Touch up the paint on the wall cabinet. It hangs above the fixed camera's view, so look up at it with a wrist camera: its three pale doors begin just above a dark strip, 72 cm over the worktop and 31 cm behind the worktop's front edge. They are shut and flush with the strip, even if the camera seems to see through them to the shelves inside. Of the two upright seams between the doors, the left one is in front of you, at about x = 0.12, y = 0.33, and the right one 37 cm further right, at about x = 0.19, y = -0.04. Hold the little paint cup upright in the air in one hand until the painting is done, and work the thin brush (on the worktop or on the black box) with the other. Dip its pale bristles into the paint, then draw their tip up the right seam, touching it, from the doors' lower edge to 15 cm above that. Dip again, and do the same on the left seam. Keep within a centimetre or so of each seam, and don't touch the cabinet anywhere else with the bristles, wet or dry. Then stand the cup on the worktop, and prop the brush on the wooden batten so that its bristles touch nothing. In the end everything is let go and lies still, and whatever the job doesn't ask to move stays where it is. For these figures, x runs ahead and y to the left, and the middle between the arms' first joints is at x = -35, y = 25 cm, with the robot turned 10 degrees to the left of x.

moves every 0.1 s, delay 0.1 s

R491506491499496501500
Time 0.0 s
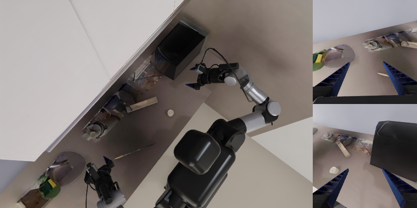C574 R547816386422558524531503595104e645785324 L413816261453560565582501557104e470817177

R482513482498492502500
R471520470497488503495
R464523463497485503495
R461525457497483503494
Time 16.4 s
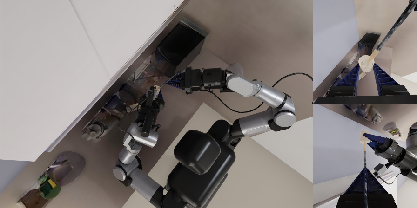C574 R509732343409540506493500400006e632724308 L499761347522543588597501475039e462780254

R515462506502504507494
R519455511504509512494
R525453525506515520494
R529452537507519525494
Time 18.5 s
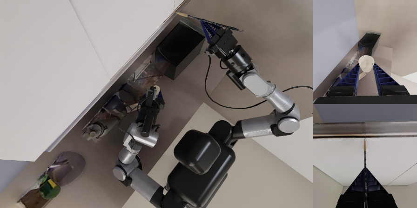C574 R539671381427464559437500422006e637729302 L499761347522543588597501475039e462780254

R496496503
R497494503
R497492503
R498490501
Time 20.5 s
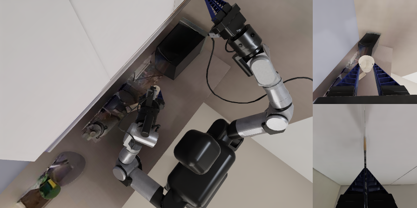C574 R536643383427464559437500422006e620714303 L499761347522543588597501475039e462780254

R499483500
R499483500
R499484500
R499485500
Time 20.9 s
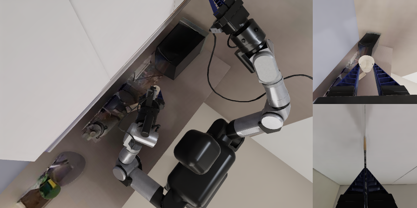C574 R536635383427464559437500422006e614711304 L499761347522543588597501475039e462780254

R499485500
R499486500
R499487500
R498489499
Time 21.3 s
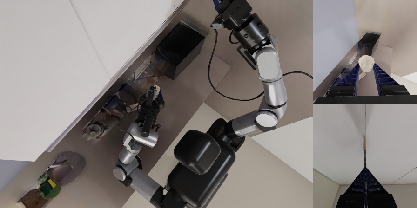C574 R536630384427464559437500422006e610709305 L499761347522543588597501475039e462780254

R498490500
R498492500
R498494500
R498497499
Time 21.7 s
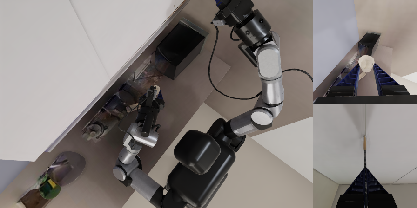C574 R536626384428464559437500422006e605708307 L499761347522543588597501475039e462780254

R498499499
R498500499
R498500499
R498501499
R498501499
R499501499
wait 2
R507503491500499498494
R515506483
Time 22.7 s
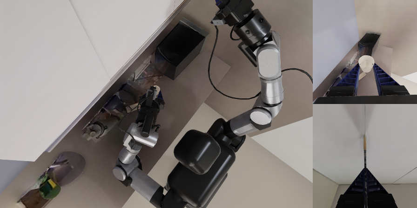C574 R536626383427465558437500422006e605708306 L499761347522543588597501475039e462780254

R510524478498495493494
R498545477496490488494
R489557479496489487494
R485560479496490488494
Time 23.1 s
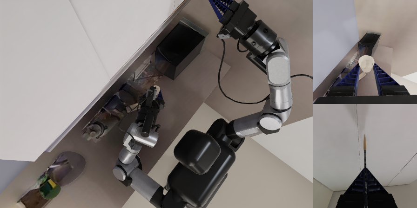C574 R537639374418476552445504416006e615711302 L499761347522543588597501475039e462780254

R481563478496490489494
R482562478496491490494
R482562478496491491494
R483561477497491491494
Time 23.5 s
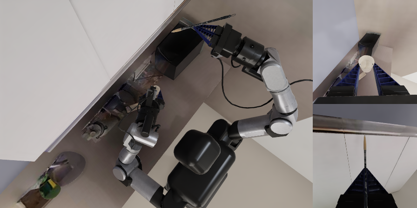C574 R529664365409492541458507409006e626718299 L499761347522543588597501475039e462780254

R483562476496491491494
R483561475496491491494
R483560474496490490494
R484560474495489490494
